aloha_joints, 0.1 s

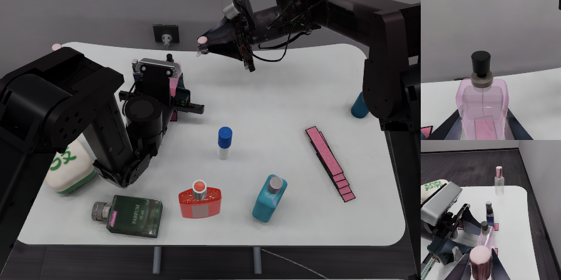R joints 16 148 117 -28 -69 -56, 489 -2 128, -8 95 -30, 100 7 -6, 18. L joints -31 148 58 82 -20 -2, 477 70 38, 96 -21 -18, -21 -98 0, 39. Camera -5 -5 691, 45 -1 -89, 0 -100 1
[-0.548, 2.584, 1.006, 1.431, -0.340, -0.039, 0.44, 0.288, 2.589, 2.034, -0.487, -1.199, -0.978, 0.21]

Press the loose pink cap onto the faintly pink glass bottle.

[-0.548, 2.584, 1.006, 1.431, -0.340, -0.039, 0.31, 0.292, 2.683, 2.142, -0.441, -1.361, -0.992, 0.07]
